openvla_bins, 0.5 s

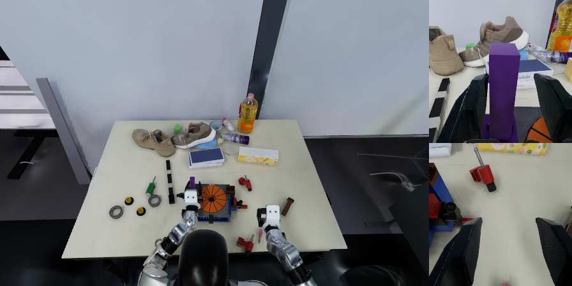R 208 278 905, -4 -38 92, 100 0 4, 47. L -86 175 953, 2 -79 62, 100 1 -2, 41. Camera 987, 3 -66 -75

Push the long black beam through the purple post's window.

128 128 128 128 128 128 145 128 139 117 128 129 129 121
